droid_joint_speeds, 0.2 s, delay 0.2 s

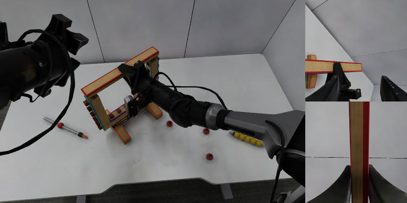R joints 45 106 -64 -3 -37 -90, 384 78 278, 68 73 0, 0 0 100, 16. L joints -42 68 -86 29 60 -96, 290 144 445, 82 -27 -50, 32 -51 80, 46. Camera -3 8 704, 54 -2 -84, -5 -100 -1

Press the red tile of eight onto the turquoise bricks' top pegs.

[0.00, 0.02, 0.01, 0.00, -0.03, 0.00, 1.00, 0.00, 0.00, 0.00, 0.00, 0.00, 0.00, 0.54]
